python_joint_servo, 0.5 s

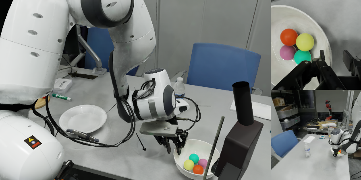R joints -3 30 -14 -133 -38 165 19, 494 -164 62, 2 -28 -96, -7 96 -28, 39. Camera -172 -401 780, 72 45 -53, 53 -85 0
arm.servo_j([-0.053, 0.529, -0.236, -2.315, -0.667, 2.879, 0.324])
arm.gripper.move(0.039)

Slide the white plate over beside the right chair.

arm.servo_j([-0.049, 0.497, -0.236, -2.336, -0.666, 2.865, 0.323])
arm.gripper.move(0.038)
